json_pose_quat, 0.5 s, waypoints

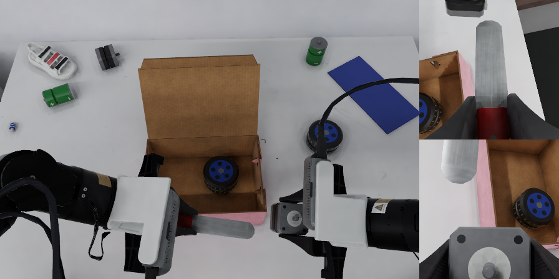R 172 -103 179, 27 66 -70, 95 -8 29, 43. L 159 47 208, 4 -69 -72, -98 10 -14, 20. Camera 5 1 706, 49 2 -87, 1 -100 -2
{"right": {"position": [0.172, -0.103, 0.179], "rotation": [0.143, -0.641, -0.664, -0.359], "gripper": 0.043}, "left": {"position": [0.159, 0.047, 0.208], "rotation": [0.228, 0.603, -0.705, 0.296], "gripper": 0.020}}

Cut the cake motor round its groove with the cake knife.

{"right": {"position": [0.164, -0.093, 0.171], "rotation": [0.190, -0.650, -0.656, -0.333], "gripper": 0.000}, "left": {"position": [0.167, 0.037, 0.206], "rotation": [0.214, 0.604, -0.704, 0.306], "gripper": 0.000}}
